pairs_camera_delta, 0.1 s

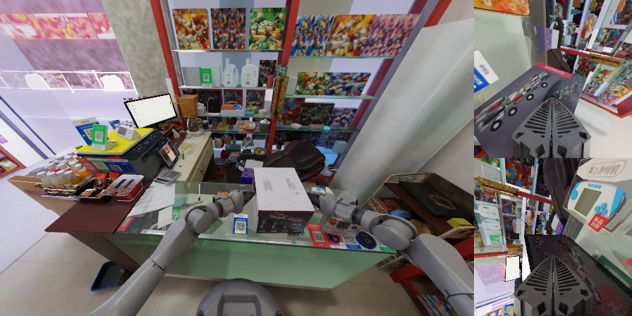R 359 194 714, -36 -9 93, 24 95 19, 0. L 82 194 719, 66 -6 75, 1 -100 -9, 0. Base. Camera 743, 1 -81 -58

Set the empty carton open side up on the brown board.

R: position x=+0 y=-10 z=-7 rotation rx=+0.0 ry=+0.0 rz=-0.1 | L: position x=+0 y=-10 z=-7 rotation rx=+0.1 ry=+0.0 rz=+0.0 | base forward=+0 left=+0 turn_left=+0.0
